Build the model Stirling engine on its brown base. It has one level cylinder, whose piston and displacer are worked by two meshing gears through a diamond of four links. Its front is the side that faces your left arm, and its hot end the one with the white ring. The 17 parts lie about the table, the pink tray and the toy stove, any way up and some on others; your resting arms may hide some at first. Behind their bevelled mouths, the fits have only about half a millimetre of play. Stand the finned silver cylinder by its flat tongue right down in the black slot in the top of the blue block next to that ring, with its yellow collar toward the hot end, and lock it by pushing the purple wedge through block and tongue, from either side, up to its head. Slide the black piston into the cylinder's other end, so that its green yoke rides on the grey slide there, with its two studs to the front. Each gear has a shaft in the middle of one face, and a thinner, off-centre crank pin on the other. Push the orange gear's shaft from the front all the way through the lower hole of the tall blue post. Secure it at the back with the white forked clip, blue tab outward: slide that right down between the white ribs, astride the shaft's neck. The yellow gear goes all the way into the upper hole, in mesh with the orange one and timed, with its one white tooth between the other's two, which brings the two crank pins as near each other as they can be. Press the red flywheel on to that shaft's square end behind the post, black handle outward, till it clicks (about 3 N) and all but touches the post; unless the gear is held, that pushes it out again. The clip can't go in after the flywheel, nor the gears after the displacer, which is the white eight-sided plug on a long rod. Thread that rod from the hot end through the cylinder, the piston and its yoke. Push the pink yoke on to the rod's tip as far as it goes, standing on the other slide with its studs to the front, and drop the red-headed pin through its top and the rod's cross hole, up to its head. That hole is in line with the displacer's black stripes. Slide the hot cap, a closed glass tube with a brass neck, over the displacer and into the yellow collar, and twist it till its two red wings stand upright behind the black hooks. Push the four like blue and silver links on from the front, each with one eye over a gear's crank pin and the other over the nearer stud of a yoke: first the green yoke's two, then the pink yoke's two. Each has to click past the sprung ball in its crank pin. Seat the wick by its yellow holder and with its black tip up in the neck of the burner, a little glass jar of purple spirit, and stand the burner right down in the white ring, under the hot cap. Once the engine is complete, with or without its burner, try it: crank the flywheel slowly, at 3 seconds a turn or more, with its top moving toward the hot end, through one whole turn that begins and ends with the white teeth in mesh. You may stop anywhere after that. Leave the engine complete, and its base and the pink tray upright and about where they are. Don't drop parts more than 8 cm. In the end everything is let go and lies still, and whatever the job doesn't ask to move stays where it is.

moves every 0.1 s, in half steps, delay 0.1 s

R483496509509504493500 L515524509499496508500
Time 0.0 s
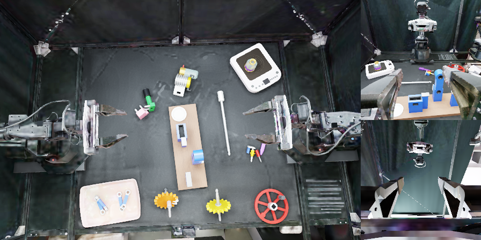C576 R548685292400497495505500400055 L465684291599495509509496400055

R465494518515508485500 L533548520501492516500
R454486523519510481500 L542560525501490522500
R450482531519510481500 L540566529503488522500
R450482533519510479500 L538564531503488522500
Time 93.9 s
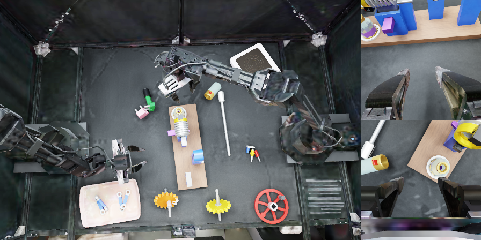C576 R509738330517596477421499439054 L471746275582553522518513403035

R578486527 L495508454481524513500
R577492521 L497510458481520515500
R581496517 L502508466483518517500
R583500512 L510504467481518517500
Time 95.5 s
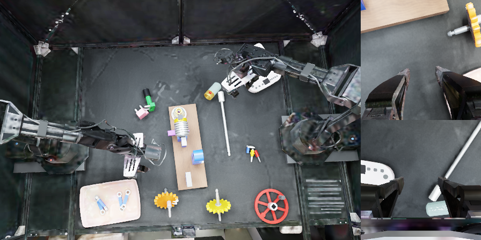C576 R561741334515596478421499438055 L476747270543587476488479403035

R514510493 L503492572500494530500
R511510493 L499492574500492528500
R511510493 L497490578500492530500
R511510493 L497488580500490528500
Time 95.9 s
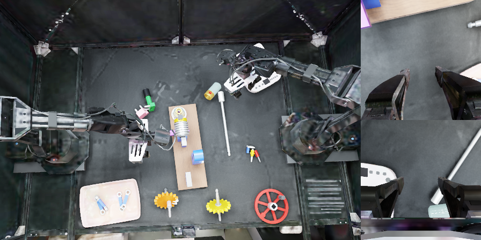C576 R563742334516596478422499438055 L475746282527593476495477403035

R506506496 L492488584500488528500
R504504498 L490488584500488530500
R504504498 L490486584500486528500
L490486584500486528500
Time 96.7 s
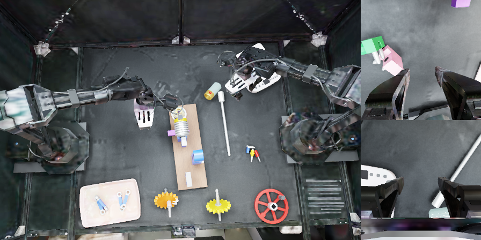C576 R564743333517596478422499437055 L470743310495598479515480403035

L497490578500482524500
L498490554501488516500
L513496539501490510500
L524502530501492508500
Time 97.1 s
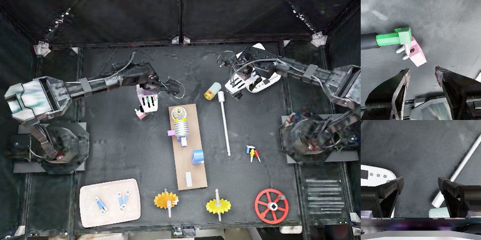C576 R564743333517596478422499437055 L469742321484596478525483405035

L528504528500492506500
L524502526500494504500
L521500523500494504500
L517500519500494504500
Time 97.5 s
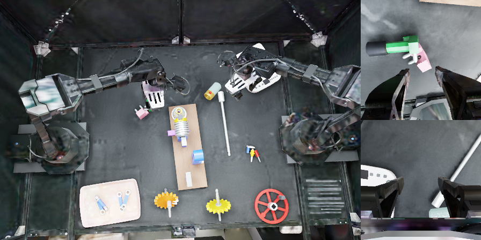C576 R564743333517596478422499437055 L473744325480595478528484405035

L515498517502494502500
L513496517502494502500
L515496517502494502500
L513496517500494502500
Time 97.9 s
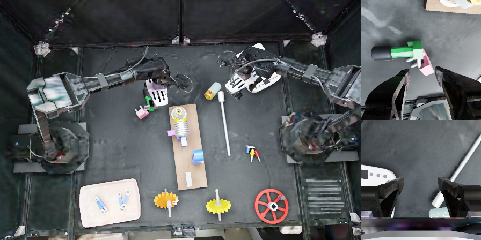C576 R564743333517596478422499437055 L475745327478595478530485406035

L507496512
L505492510
L503492508
L504492506
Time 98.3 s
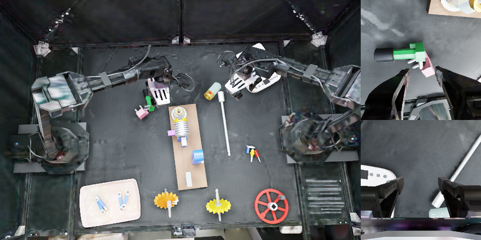C576 R564743333517596478422499437055 L476745328477595477531485406035

L504492506
L504492506
L502494506
L502496504
hold
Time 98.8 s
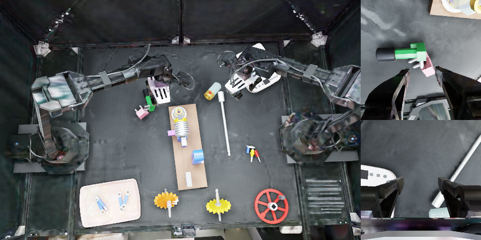C576 R564743333517596478422499437055 L476744328478595477532485406035

hold
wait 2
L496518496
L492530493
L491532491
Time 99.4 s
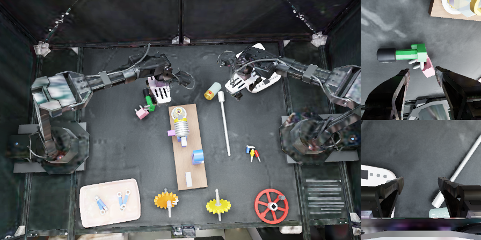C576 R564743333517596478422499437055 L476745329479595477532485407035

L489532487
L489532489
L491530489
L491528489
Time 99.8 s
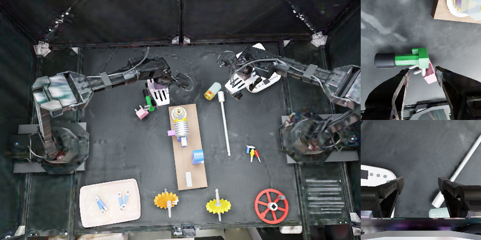C576 R564743333517596478422499437055 L476749328479595478533485407035

L493524488
L491524487
L491522487
L493520488
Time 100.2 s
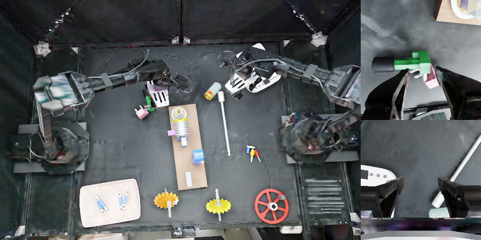C576 R564743333517596478422499437055 L475752328479595478533485407035

L495514488
L493512489
L495510490
L495508492
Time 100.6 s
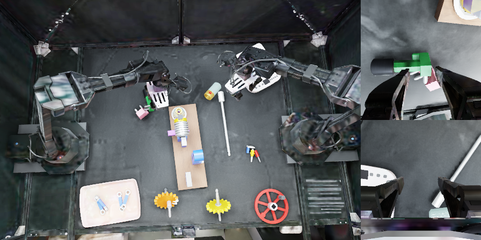C576 R564743333517596478422499437055 L474754327479595477533485407035

L495508492
L495508492
L497506492
L499504492
L498502494
hold
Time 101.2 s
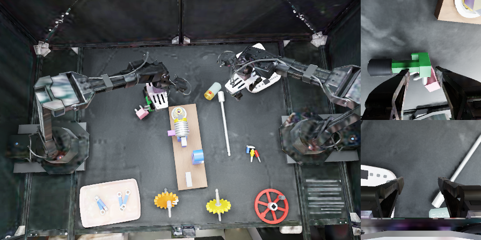C576 R564743333517596478422499437055 L474755326478595477533485407035

hold
L502498500500502500465
L500500500500500502465
L500500500500500500479
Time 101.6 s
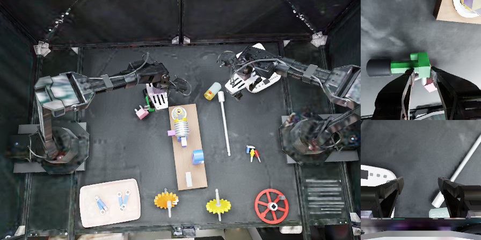C576 R564743333517596478422499437055 L474755326478595477533485407018

L502500500500500500484
L500500500500500500484
L500498502500500500484
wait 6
L500472500
L500446500
L480426505
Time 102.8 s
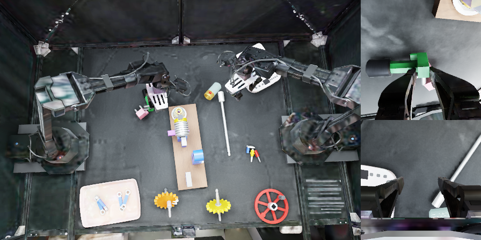C576 R564743333517596478422499437055 L473753326477594476533484407016

L458416505
L436410494506502494490
L417410483508502497490
L435414450514504495490
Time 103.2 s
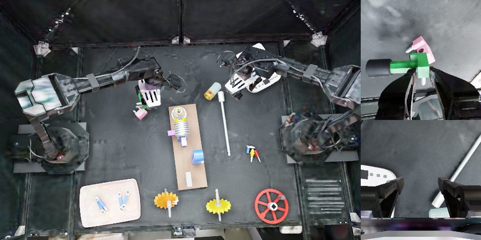C576 R564743333517596478422499437055 L467740324477595478531485406016

L455424425518506493490
L488446411517508491490
L510464414515508491490
L519476425513506491490
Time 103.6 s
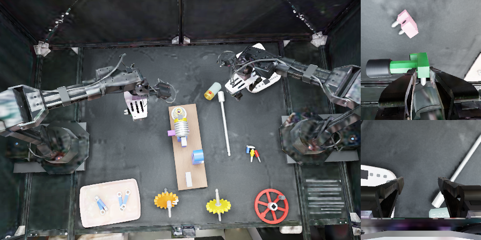C576 R564743333517596478422499437055 L461728312481597488526493404016

L527484430513506491490
L535486430511506489490
L541488433509506489490
L544488435507504488490
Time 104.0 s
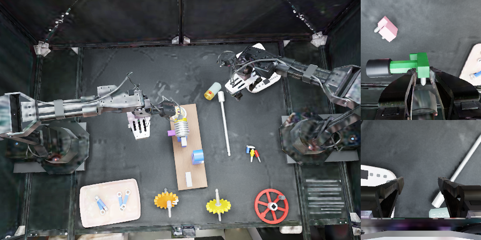C576 R564743333517596478422499437055 L466725299485599495522498402016

L552488435507504486490
L554492435507504488490
L556496438505502488490
L560498440503502488490
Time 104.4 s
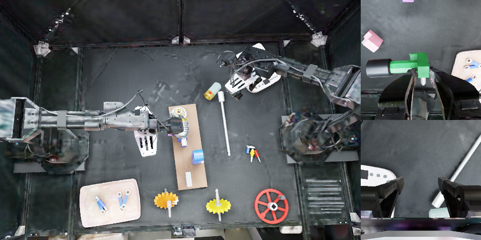C576 R564743333517596478422499437055 L474724287491600499519500402016

L560500442503502488490
L564504444501502490490
L568506446501502490490
L569508450501502492490
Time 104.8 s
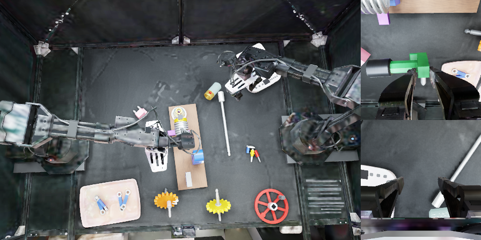C576 R564743333517596478422499437055 L484724277496600500516500401016

L575512459501502492490
L570514469501500492490
L564514478500500494490
L547508487
